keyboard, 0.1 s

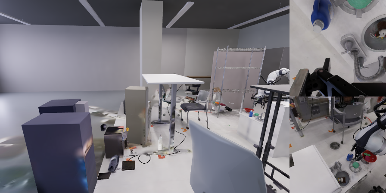R 2029 767 2278, -22 93 -29, 88 6 -46, 88. Camera 971, 0 24 97, 100 0 0

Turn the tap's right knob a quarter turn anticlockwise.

-
